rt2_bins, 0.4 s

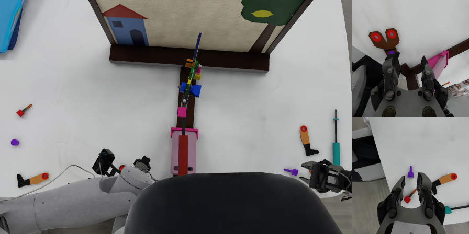R 196 -367 54, 16 68 -71, 97 -23 0, 31. L 205 139 71, 24 0 -97, 85 -48 21, 51. Camera 193 31 1072, 17 0 -99, 1 -100 0

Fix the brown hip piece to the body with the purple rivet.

0 128 128 128 128 128 128 187 109 135 119 151 140 141 146
